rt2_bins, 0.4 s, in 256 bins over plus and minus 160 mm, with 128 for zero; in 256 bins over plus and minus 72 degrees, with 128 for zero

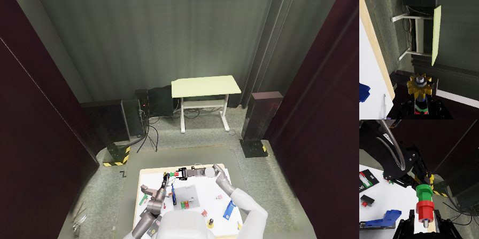R 482 9 287, 21 86 -46, 92 -1 40, 35. L 474 78 293, 90 -25 -36, 37 0 93, 20. Camera -55 -9 1386, 71 -2 -71, -6 -100 -3

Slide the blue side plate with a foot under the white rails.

0 122 101 142 127 128 128 124 108 121 125 128 128 128 255
